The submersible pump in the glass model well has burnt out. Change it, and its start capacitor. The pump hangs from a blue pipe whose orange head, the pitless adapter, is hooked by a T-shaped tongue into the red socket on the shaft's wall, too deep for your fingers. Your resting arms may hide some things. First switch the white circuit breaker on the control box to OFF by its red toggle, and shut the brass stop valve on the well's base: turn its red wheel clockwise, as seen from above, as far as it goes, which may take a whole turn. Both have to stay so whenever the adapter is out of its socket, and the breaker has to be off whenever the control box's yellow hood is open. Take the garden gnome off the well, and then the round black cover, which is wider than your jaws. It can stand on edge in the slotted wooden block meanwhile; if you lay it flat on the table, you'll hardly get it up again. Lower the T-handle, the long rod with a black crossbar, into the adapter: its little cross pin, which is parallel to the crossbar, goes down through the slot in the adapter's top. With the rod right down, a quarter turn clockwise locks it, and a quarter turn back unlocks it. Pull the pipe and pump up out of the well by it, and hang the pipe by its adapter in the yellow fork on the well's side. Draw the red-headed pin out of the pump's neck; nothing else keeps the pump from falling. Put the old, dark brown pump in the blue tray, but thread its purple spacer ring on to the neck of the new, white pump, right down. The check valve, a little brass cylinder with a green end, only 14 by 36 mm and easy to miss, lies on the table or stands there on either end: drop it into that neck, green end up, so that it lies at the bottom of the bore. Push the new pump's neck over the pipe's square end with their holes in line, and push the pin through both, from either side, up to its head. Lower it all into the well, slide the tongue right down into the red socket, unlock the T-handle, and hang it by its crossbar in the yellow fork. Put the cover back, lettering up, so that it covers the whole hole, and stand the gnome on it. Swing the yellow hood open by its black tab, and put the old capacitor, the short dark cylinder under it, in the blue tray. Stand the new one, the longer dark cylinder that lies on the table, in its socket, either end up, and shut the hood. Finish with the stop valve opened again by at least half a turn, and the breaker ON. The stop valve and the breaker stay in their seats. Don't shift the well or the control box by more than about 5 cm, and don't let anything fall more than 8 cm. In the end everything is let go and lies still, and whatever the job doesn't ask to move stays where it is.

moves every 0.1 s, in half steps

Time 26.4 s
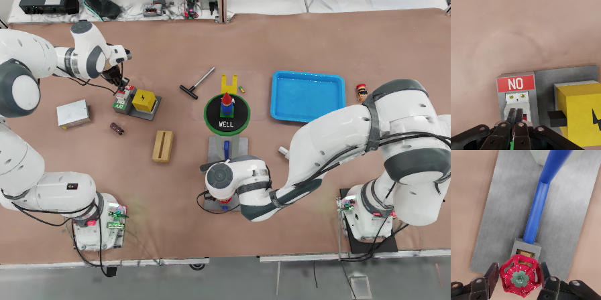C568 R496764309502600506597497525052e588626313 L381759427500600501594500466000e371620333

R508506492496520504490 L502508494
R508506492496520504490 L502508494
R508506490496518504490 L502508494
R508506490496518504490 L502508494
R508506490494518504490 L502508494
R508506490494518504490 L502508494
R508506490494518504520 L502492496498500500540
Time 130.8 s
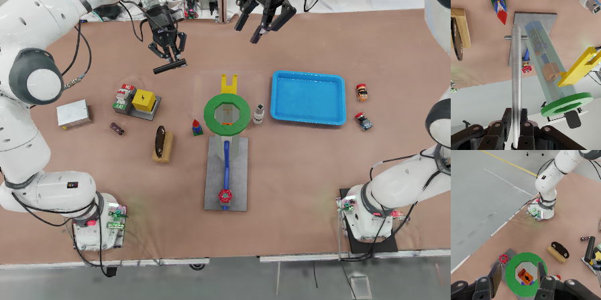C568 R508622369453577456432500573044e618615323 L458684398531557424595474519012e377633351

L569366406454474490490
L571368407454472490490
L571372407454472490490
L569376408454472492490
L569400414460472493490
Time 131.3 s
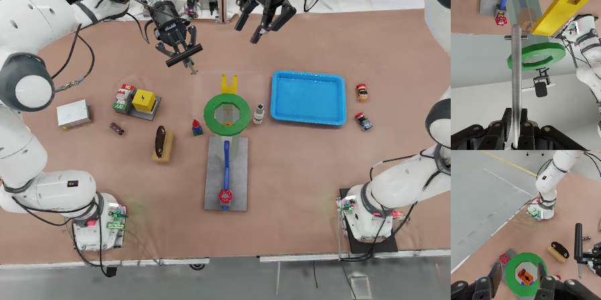C568 R508622369453577456432500573044e618615323 L473663383545533417589482542012e377627344

L571424423464472493490
L565444432470474493490
L564464434472474493490
L568478436472474493490
L568484438472474493490
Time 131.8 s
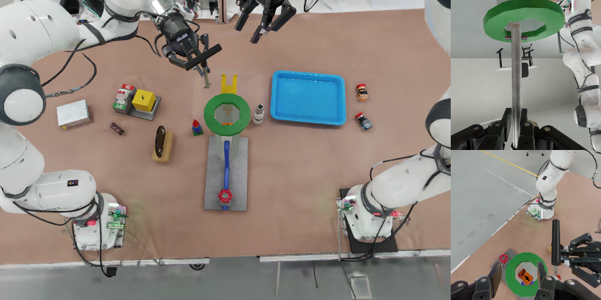C568 R508622369453577456432500573044e618615323 L485657371556516419583492556012e378621334

L550486454480480493490
L543486462484482493490
L537482469486482491490
L539480473486482491490
L535480475488484492490
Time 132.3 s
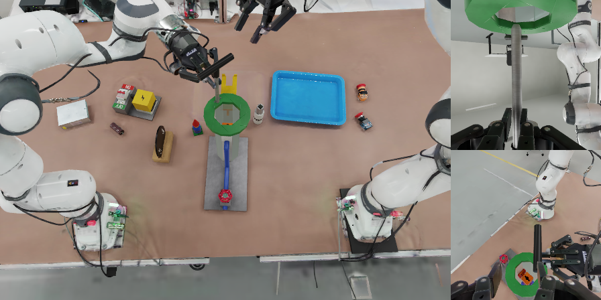C568 R508622369453577456432500573044e618615323 L493659364562507422578498562012e379619329

L533478479492486494490
L529476483494488494490
L527474485494488492490
L526474487494488492490
L526474487494488492490
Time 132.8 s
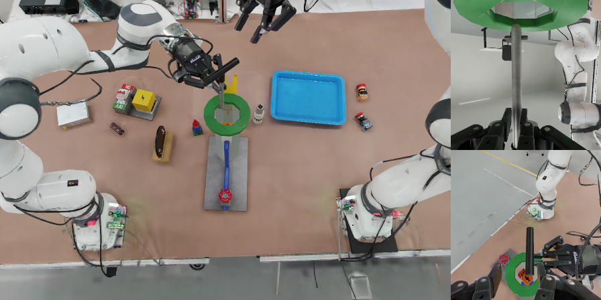C568 R508622369453577456432500573044e618615323 L496660361565504424576501565012e380618327

L526474487494488492490
L522472491496490492490
L518472493500490494490
L514470497500492492490
L512468498500492492490
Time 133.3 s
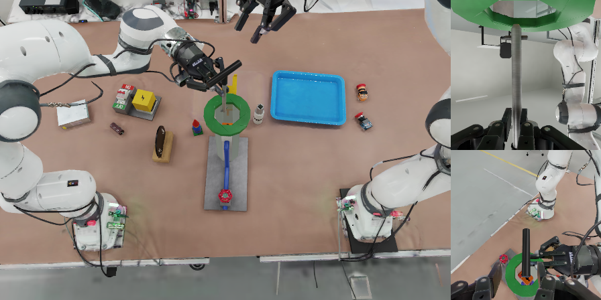C568 R508622369453577456432500573044e618615323 L498661359566502425575503566012e380617326

L512468498500492492490
L512468500500492492490
L512468500500492492490
L512468500500492492490
L512468500500492492490
L512468500502492492490
L510474498502494494490
L506482498502496496490
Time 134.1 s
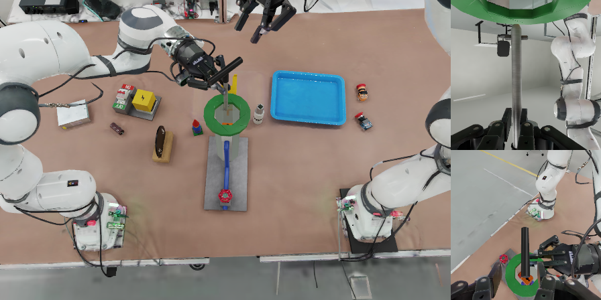C568 R508622369453577456432500573044e618615323 L499658359567501426574502567012e380617324

L504488498
L504490502
L504490502
L504490502
L504490502
L504490502
L504490502
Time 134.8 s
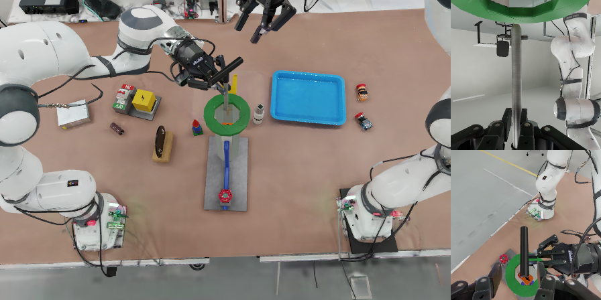C568 R508622369453577456432500573044e618615323 L499658359568501426573502568012e381617324

L502492502
L502494502
hold
hold
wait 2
R488520490
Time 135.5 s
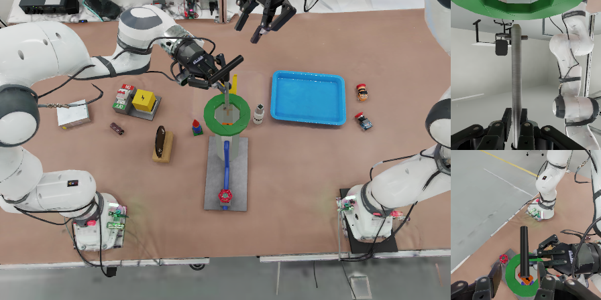C568 R508622369453577456432500573044e618615323 L499657359568500427573501568012e381617323

R475542479
R461562469
R455570462500498500500
R463554465
R469546467
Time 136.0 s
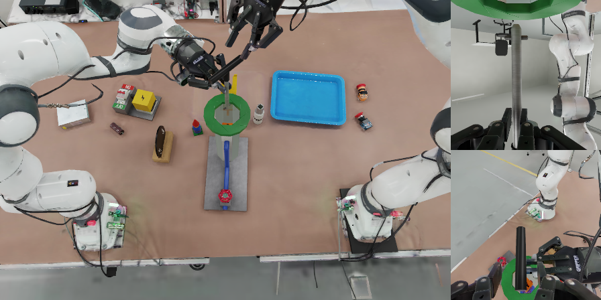C568 R503632366453576455431501573044e619614319 L499657359568500427573501568012e381617323

R473536471
R475532473
R479524475
R481518477
R481514479
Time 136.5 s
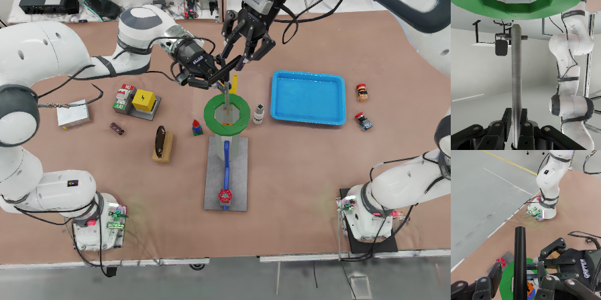C568 R500638363453576455432501573044e619614317 L499657360568500427573500568012e381617323

R481512479
R481512479
R481512479
R481510481
R483508481
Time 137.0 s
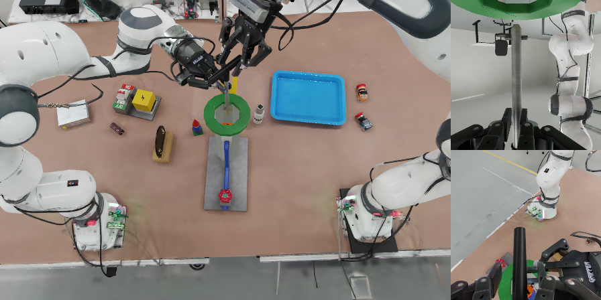C568 R498641361453576456432501573044e619613316 L499657360568500427573500568012e381617323

R485502483
R487498485
R488496488
R488494488
R488494488
R488494488
R488494488
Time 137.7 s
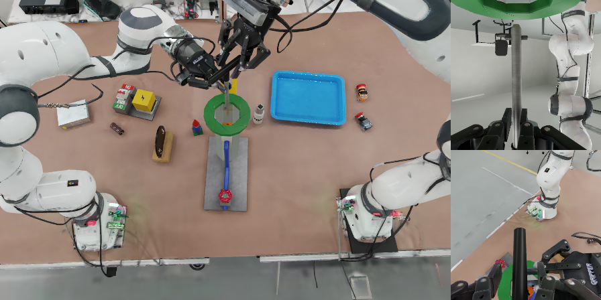C568 R498642360453576456432501573044e619613315 L499657360568500427573500568012e381617323

R490494490
R492494494
R496496498
R498496502
R498498504
R498498504
R498498504
R498498504
R498498504
R500498502
R500498502
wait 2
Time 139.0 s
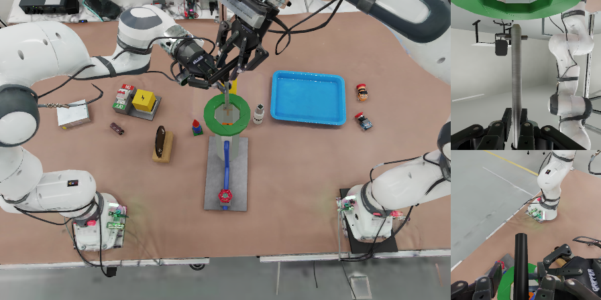C568 R497641359453576456431500573044e619613315 L499657360568500427573500568012e381617323

R500498502500500500460
R500498502500500500460
R500498502500500500460
R500498502500500500472
R500498502500500500483
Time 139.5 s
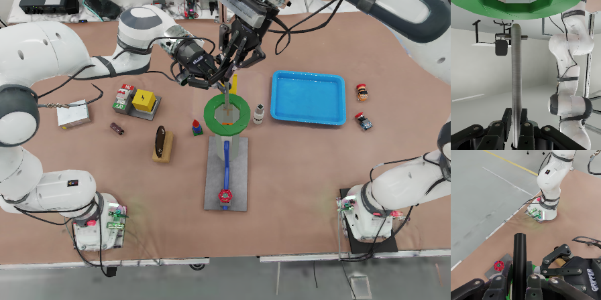C568 R497641359453576456431500573017e619613315 L499657359568500427573500568012e381617323

R500498502500500500483
R500498502500500500483
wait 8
L498500500500500500534
L498500500500500500534
L498500500500500500534
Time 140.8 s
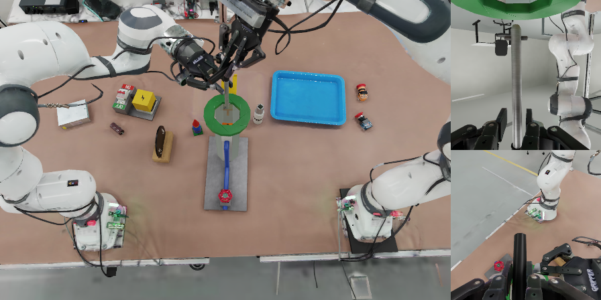C568 R496641359453576456431499573017e619613315 L499657360568500427573500568029e380617323

L500500498500500500522
L500500498500500500510
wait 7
L479500519
L458500541
L456500542
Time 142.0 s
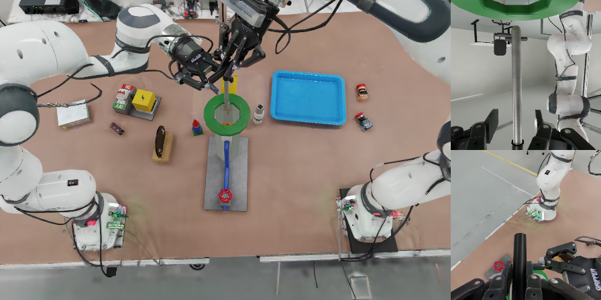C568 R496641359453576456431499573017e619613315 L497657362569500428572500569045e380617323

L444512550504498504500
L436524554510498510500
L440528546510498512500
R500518498500484498490 L447542526515492519500
R502536496500470498490 L458558506521486527500
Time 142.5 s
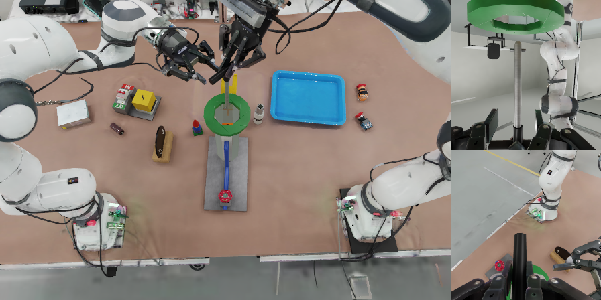C568 R497642359454576454430500571017e619614316 L488660371573504432568502574045e378616322

R500552498502456500490 L466576487527480533500
R494562502502450500490 L471588477531476539500
R490564502500448502490 L469594471533472541500
R488562500500446502490 L465596471534472543500
R488558500500446502490 L463596473534470543500
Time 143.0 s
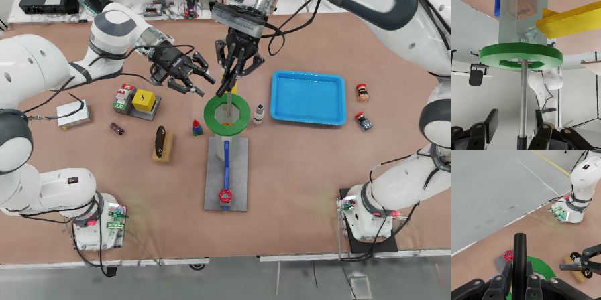C568 R499654359470576443412501548017e613617327 L485673369579528446555503583045e381613305

R490552498502448502490 L463588477531472539500
R490536498502460502490 L471566481523478531500
R490532498502464502490 L481540485515488521500
R492530496504464502490 L492518492508494512500
R494530496504466502490 L500506498502496506500
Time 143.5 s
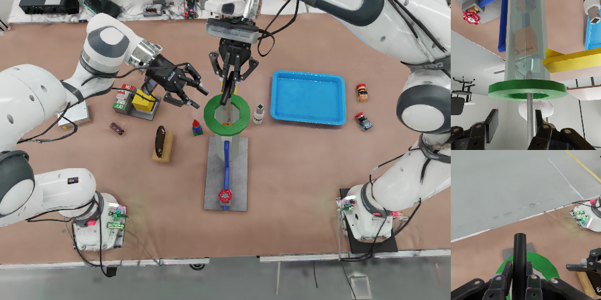C568 R498662359484576437403502526017e607623337 L480683366579545459546499589045e385613288

R492520494502474502490 L504502500
R492518496502476504490 L504502500
R494516496502478504490 L506500500
R496516496504478502490 L506498500
R494518494504478502490 L506498500
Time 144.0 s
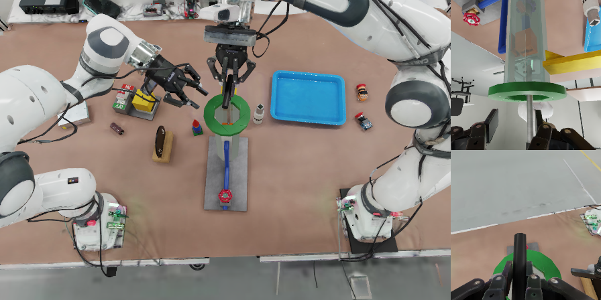C568 R499666359491576435401501514017e603626341 L480684366579546460546499589045e385613288

R494518494504478502490 L506498500
R492518494502478502490 L506498500
R492514496502482502490 L506496498
R492508496502488502490 L506496498
R492502496502492502490 L504496500
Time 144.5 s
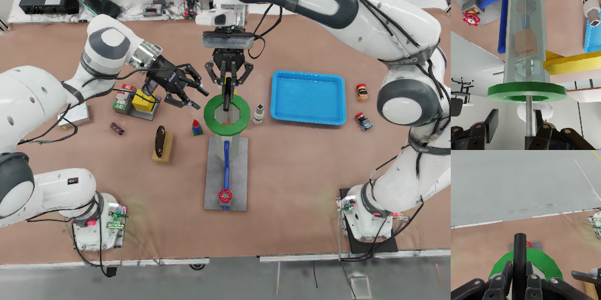C568 R498669359496576435400501507017e600629344 L481684366579546460545500589045e385613287

R496500496502492502490 L502496502
R496498494504492502490 L500494502
R496500494504492502490 L500494502
R496500492504494502490 L500494502
R496502492502494502490 L500494502
R496502492502494502490 L500494502
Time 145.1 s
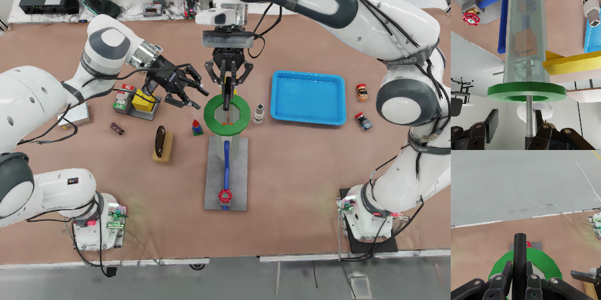C568 R498669359496576435400501507017e600629344 L481684366579546460545500589045e385613287

R496502492502494502490 L500496502
R496502492502494502490
R496502492502494502490
R496502494502494502490
R498502496
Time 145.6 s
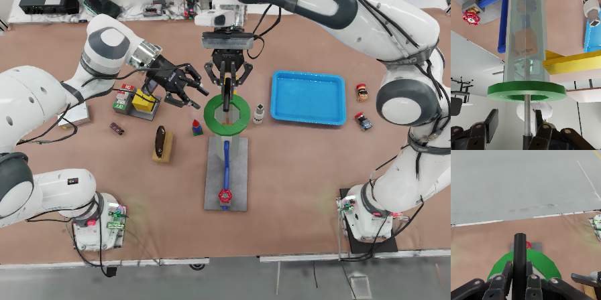C568 R498669358497576435400500505017e599629344 L481683366579546460545500589045e385613287

hold
hold
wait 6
R498506500
R498512500
R498516500
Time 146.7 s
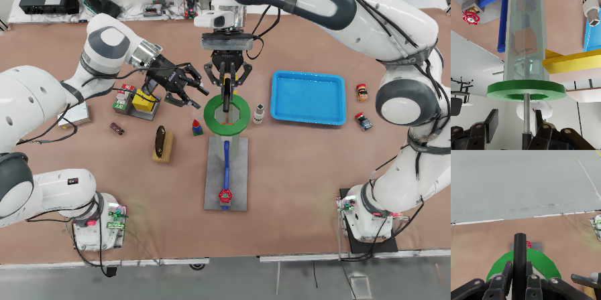C568 R498670358498576435400500503017e599630344 L481683366579546460545500589045e385613287

R498518498
R498518498
R498518498
R500518498
R500518498
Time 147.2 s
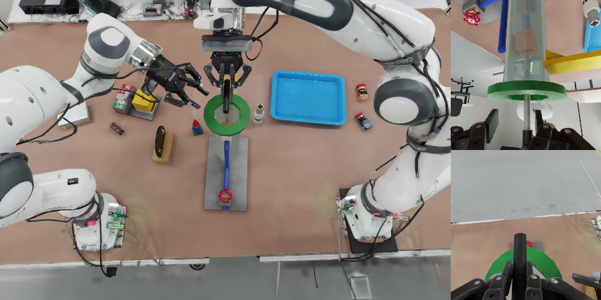C568 R498671359498576435400500502017e599630345 L481683366579547460545500589045e385613287

R500520498
R500518498
R500516498
R500514498
R500512498
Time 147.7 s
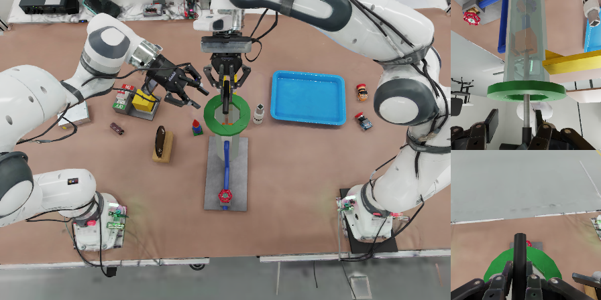C568 R497673359498576435400500503017e599630345 L481683366579546460545500589045e385613288

R502510496
R504506496
R508500496
R508496496
R508496496
R508496496
R508496496
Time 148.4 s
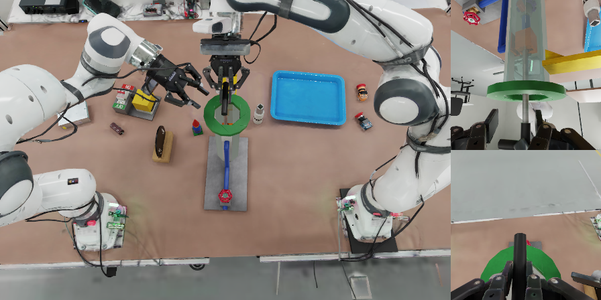C568 R496674358498576435400500503017e599630344 L481683366579546460545500589045e385613288

R508496498
R508496500
R506496502
R504498502
R504498504
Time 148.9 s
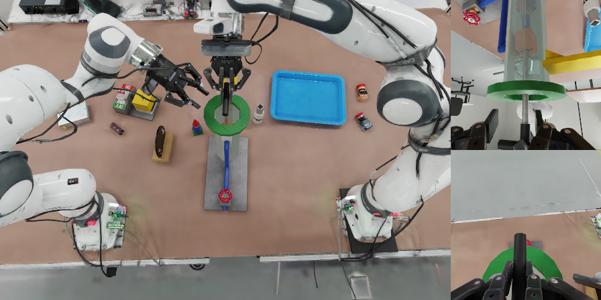C568 R497674358498577436400500503017e600629343 L481683366579546460545500589045e385613288

R502498504
R502498504
R502498504
R502498502
R502498502
R502498502
R502498504
R502498504
R502500502
R502502502
R502506502
R502506502
R502508502
R502506502
R500506502
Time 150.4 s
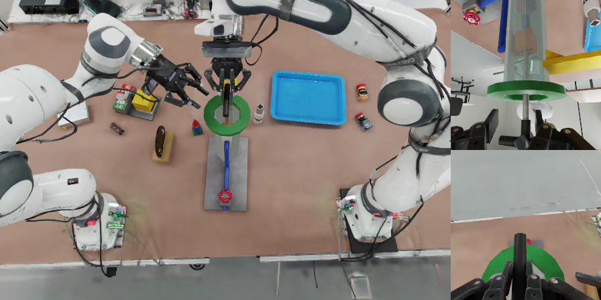C568 R498675358498576435400500503017e600629343 L481683366579546460545500589045e385613288

R500508502
R500506502
R500504502
hold
hold
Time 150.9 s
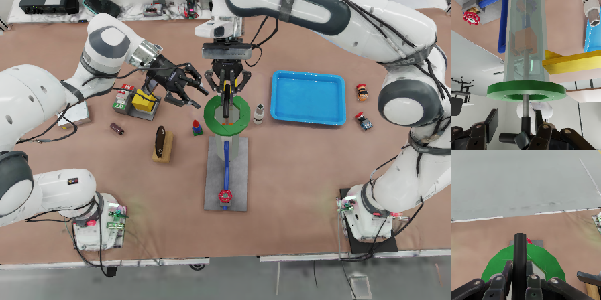C568 R498677358498576436400500503017e600629343 L481683366579546460545500589045e385613288

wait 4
R498508502
R498516500
R498524500
R498526498
R498522498
R498520496
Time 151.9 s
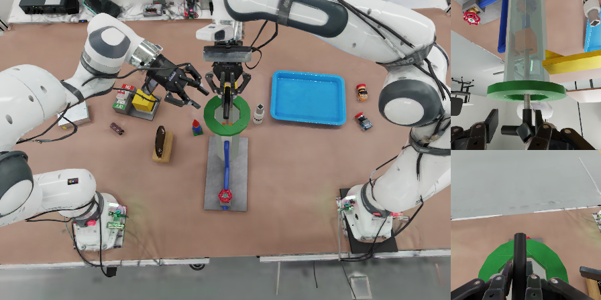C568 R498681359497576436400500504017e601628343 L481683366579546460545500589045e385613288

R498518496
R498518496
R498514496
R498508496
R498504496
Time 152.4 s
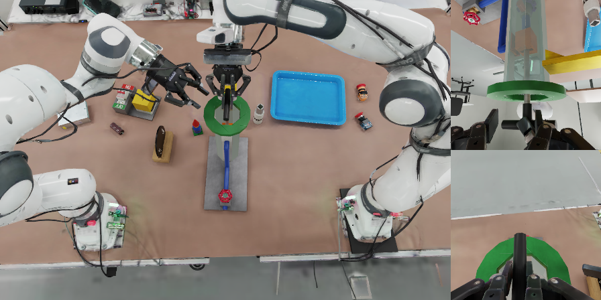C568 R498683359497576436400500504017e601628343 L481683366579546460545500589045e384613288

R498504496
R498504496
R498504496
R498504496
R498504496
R498504498
R498504498
R498504498
R498504498
R498504498
R498504498
R496504498500516498490 L483512521498498494495
R496504498500532498490 L466524543496494488495
R496504498500530498490 L469524539496494488500
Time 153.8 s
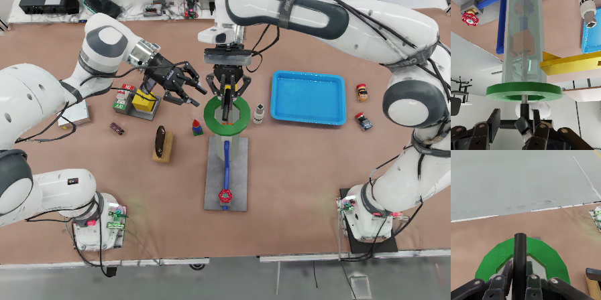C568 R497683359493576436401500510017e603626341 L479684368580545461544499590040e384613289

R498504498502534500490 L460536551493492484500
R498504498502536498490 L458540559491492480500
R496504498502538498490 L458542564491490476500
R496504498502540498490 L457548570489490472500
R496504498502542498490 L463552573487488470500
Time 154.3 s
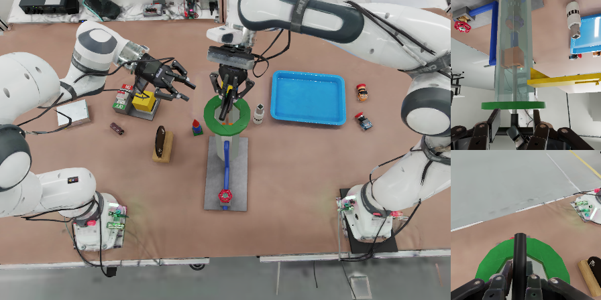C568 R497683358480576439405500531017e609621333 L469691378586538465539498592040e381612299

R498504500502540498490 L469550571487488470500
R498504500502540498490 L477554573487486468500
R498504500502542498490 L485556576487486468500
R498504500502540498490 L491556574489484468500
R498504500502540498490 L499562578489484468500
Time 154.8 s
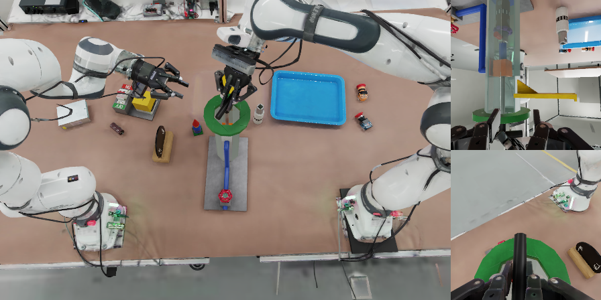C568 R497683359466577446415500553017e614616324 L463703388592523468533499594040e375615318

R498502500502540498490 L503566580489484468500
R498502500502540498490 L507566580491484470500
R498502502502540500490 L509570582491484470500
R500502502502540500490 L509572582491482470500
R500502502500538500490 L509568580491482470500
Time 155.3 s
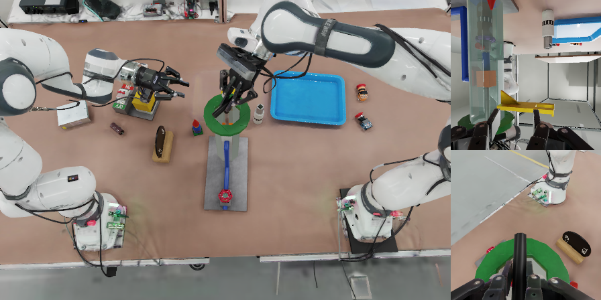C568 R496683359454577456430500572017e619613313 L461716398596509474526500596040e368622337

R500502502500544500490 L510546564493486478500
R498502502500548498490 L510524548495488484500
R498502500502552498490 L511504534496490488500
R498502498502554498490 L511492524498492492500
R498502496504554498490 L509488520500492492500
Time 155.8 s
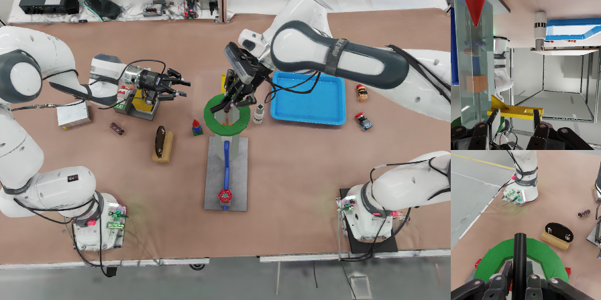C568 R496683360443577471456501590017e624612302 L461722403597503476524501597040e365629347

R498502496504554498490 L509490518500492492500
R498502496502554498490 L509490516500492494500
R498502496502554498490 L509492516500492494500
R498502496502554498490 L509492516498492494500
R498502496502554500490 L509492516498492494500
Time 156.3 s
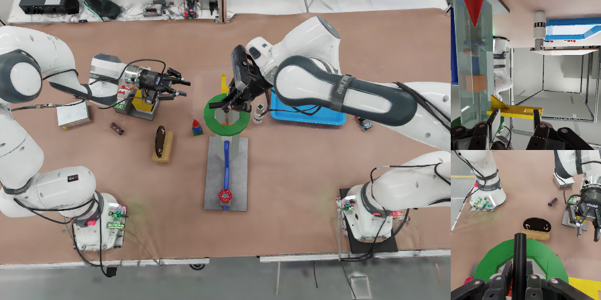C568 R496683361437577494491500600017e628614290 L461721403597503476524501597040e365629347

R500502494502538500490 L509492516498492494500
R500502494500520498490 L509492516498492494500
R500486494498508498490 L509492516498492494500
R498472498 L508494512500494494500
R498456496 L506498506
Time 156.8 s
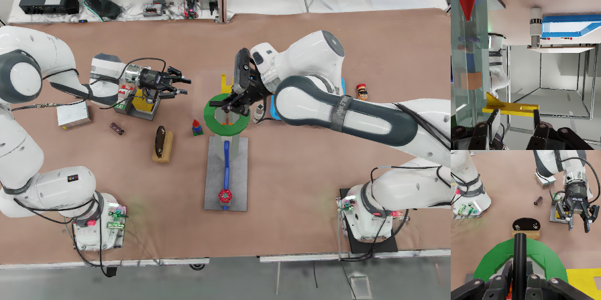C568 R496683361436577503504499600017e629615285 L462720404598501478522501598040e365629347

R496442494 L502502504
R494426494 L500504502
R492412494 L500504502
R492392496 L502504502
R494376498 L502504502
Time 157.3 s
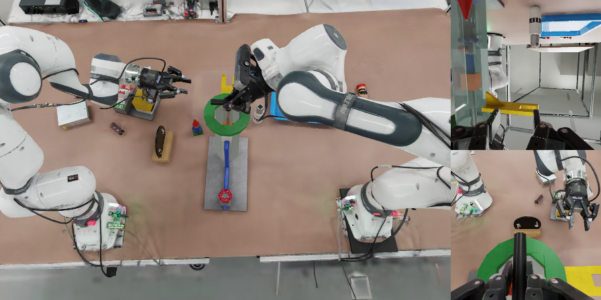C568 R498680361438578502504501600017e629615283 L462720405598501479521501598040e365629347

R492352500 L502504502
R494334502 L500504502
R492358498 L500504502
R488386494 L500506502
R489388486 L502504502
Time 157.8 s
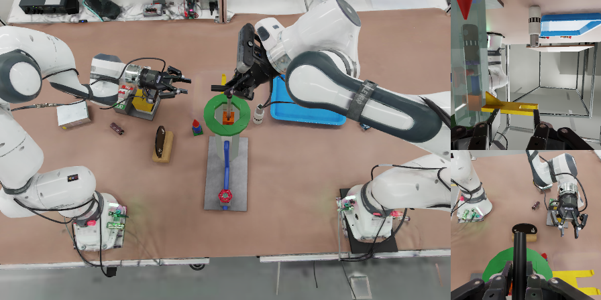C568 R499666363437578503504499600017e630615282 L462720405598500479521501598040e365629347

R489376482 L502504500
R489378482 L502504500
R489360484 L502504502
R491354484 L500504502
R491370484 L500504502
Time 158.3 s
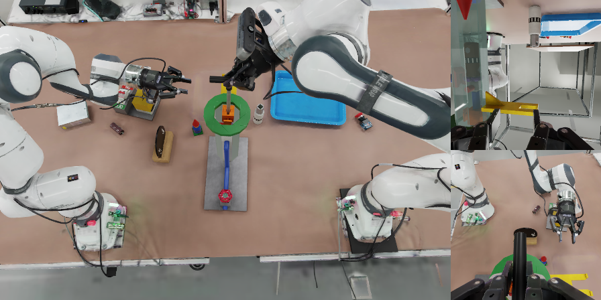C568 R498654363437578503504499600017e629615282 L462720405598500479521501598040e365629347

R493364484 L500504502
R493360484 L500504502
R493378484 L502504500
R493370486
R490368488
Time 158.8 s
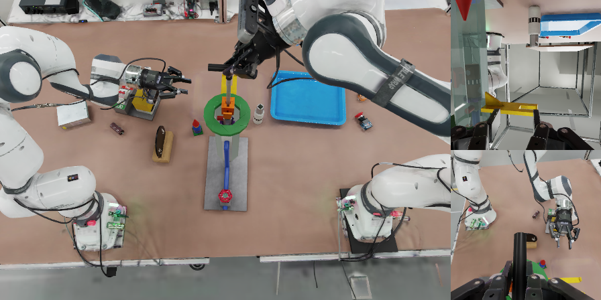C568 R498640361437578503504499600017e629615282 L462720405598500479521500598040e365629347

R490382490
R490382492
R488388494
R488396496
R488400498
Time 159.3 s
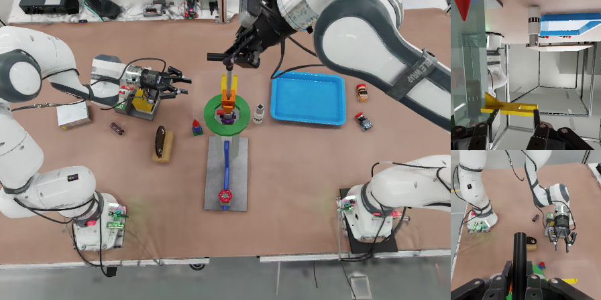C568 R499630360437578504504498600017e628615283 L463720405598500479521500598040e365629347

R488406498
R490410498
R490420498
R492424496
R492426496
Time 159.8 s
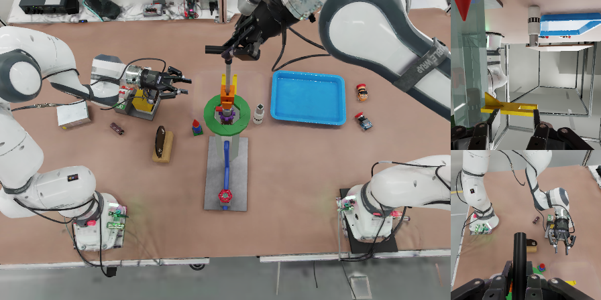C568 R498624360437578503503499600017e627614286 L463720405598500479521500598040e365629348

R494426496
R494424496
R494424496
R494430498
R494436498
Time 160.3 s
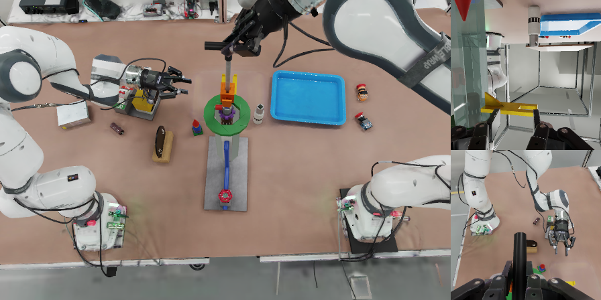C568 R498621360437578503503499600017e627614287 L463720405598500479521500598040e365629348

R494440498
R494444498
R494444498
R494444498
R494444498
R494444496
R494444496
